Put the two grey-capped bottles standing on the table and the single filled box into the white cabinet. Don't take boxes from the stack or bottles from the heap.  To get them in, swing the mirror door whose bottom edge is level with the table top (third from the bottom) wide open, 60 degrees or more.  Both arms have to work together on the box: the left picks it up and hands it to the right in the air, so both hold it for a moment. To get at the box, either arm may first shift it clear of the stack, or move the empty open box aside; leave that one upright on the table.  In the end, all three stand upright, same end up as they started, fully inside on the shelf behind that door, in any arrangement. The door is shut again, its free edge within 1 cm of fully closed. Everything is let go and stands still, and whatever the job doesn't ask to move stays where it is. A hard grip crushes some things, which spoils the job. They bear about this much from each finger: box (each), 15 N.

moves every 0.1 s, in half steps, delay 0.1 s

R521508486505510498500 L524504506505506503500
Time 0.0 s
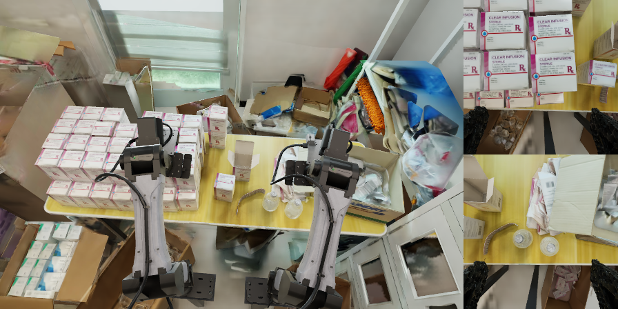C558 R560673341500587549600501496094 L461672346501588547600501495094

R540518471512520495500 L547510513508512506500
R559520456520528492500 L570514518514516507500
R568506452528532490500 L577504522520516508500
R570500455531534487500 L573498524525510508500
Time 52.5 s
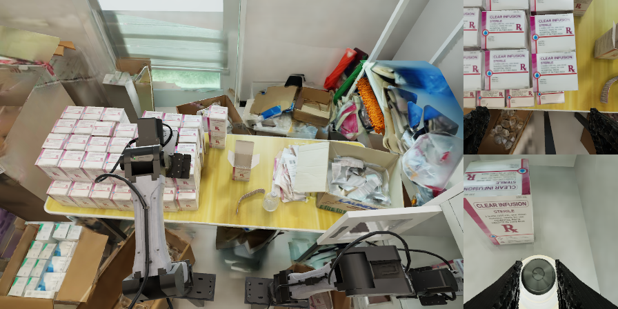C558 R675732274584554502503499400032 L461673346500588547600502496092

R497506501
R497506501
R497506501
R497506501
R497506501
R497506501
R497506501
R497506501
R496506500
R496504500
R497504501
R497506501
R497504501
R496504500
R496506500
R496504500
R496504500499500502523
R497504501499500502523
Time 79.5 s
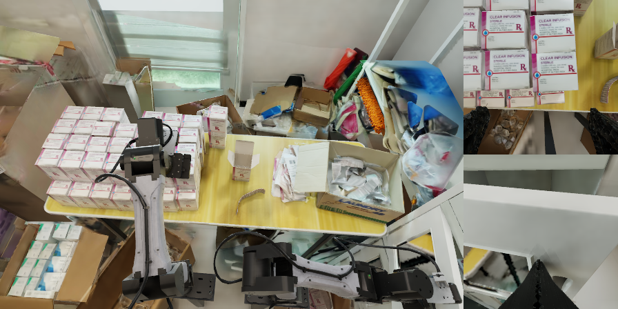C558 R643693266594534498498501400000 L461673346500588547600502496092

R548438484495500470500
R546440485496500473500
R534440486495500475500
R530442486497500476500
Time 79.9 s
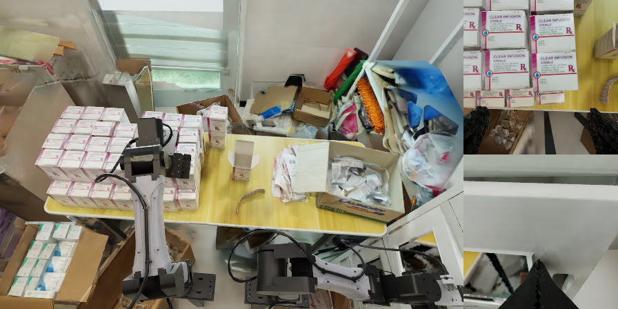C558 R649694265595530498498501400000 L461673346500588547600502496092

R527442487496500478500
R530444486496500478500
R527446487497502480500
R528448485497502480500
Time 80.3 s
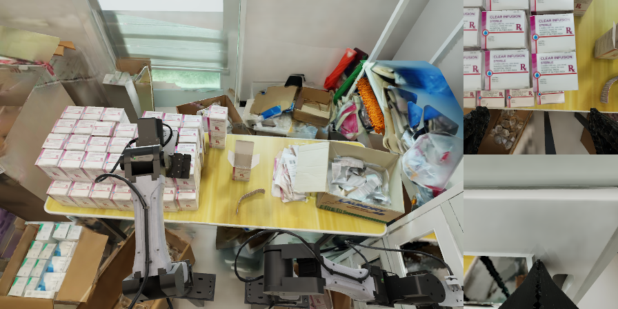C558 R652694265596528499498501400000 L461673346500588547600502496092

R528450485497502480500
R525450486497502480500
R518450487496502482500
R514450487496502482500
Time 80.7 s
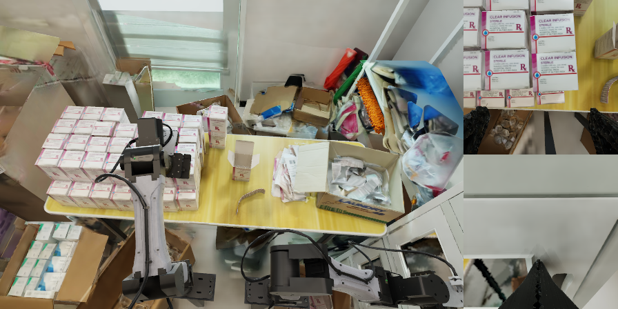C558 R655694265596527499498501400000 L461673346500588547600502496092

R512450486498502483500
R512450486496502482500
R512450486496502482500
R512450486498502483500
R512450486498502483500
R512450486498502483500
R489446487497502485500
R465442489497502485500
R463442488497502485500
R451454490496502494540
R450482492498502508540
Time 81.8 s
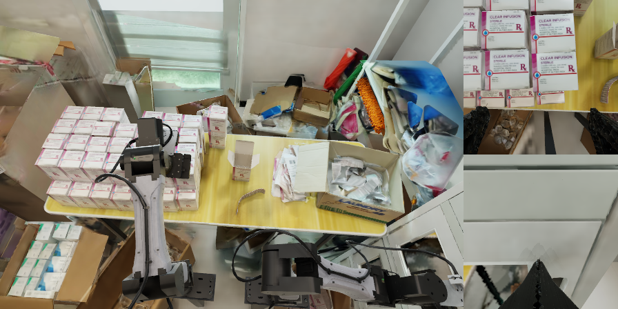C558 R652687265598521498498500400007 L461673346500588547600502496092

R449500494499502515540
R452502493499502515532
R461500493497502514523
R465498493497502514508
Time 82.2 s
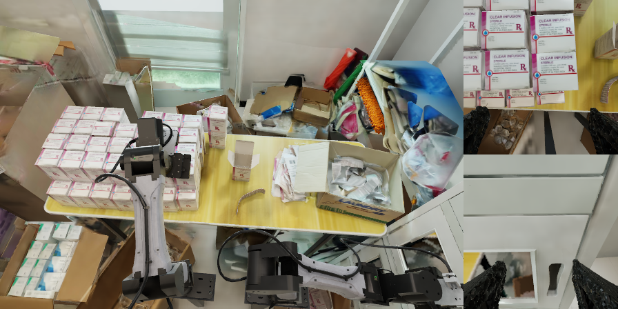C558 R646686265597526498498501400066 L461673346500588547600502496092

R470490493496502512500
R472480493495502509500
R474470493497502505500
R474468493497500505500
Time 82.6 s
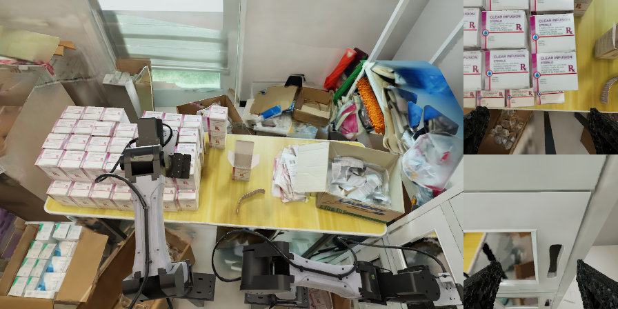C558 R642689266594535499498501400069 L461673346500588547600502496092

R480470494
R486472493
R488474492
R491472491496502494500
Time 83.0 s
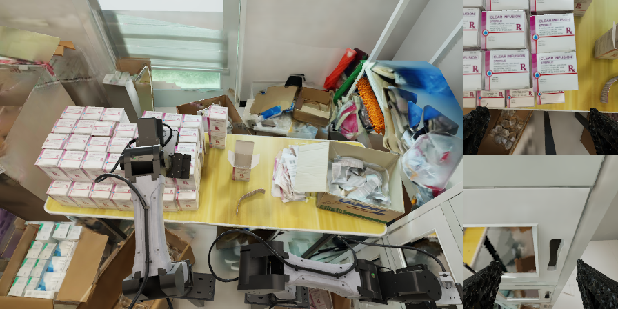C558 R640688266592539499498501400069 L461673346500588547600502496092

R493468492495502493500
R495468493497502492500
R498476495496502494500
R500492496
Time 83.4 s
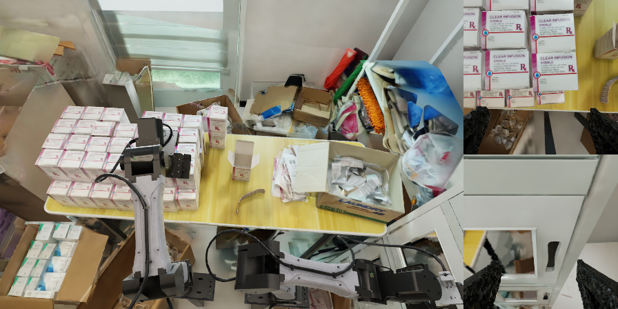C558 R639685265593537498498500400069 L461673346500588547600502496092

hold
hold
hold
hold
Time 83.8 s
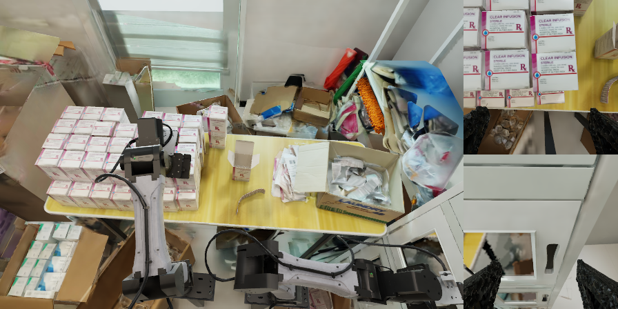C558 R639684265593536498498499400069 L461673346500588547600502496092

hold
hold
hold
hold
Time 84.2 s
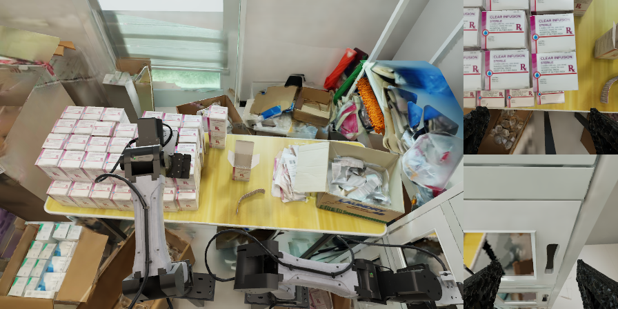C558 R639684265593536498498499400069 L461673346500588547600502496092

hold
hold
hold
hold
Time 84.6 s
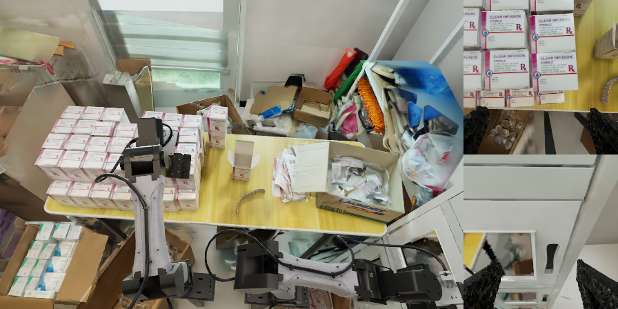C558 R639684265593536498498499400069 L461673346500588547600502496092

hold
hold
hold
hold
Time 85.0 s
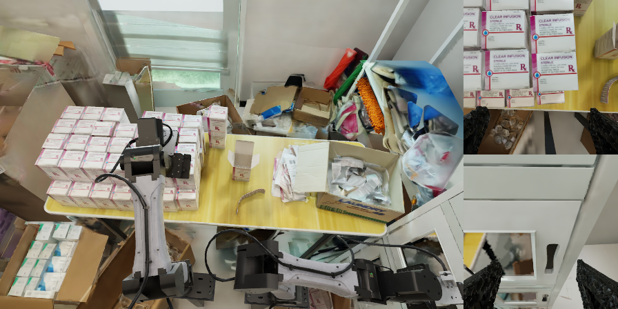C558 R639684265593536498498499400069 L461673346500588547600502496092

done
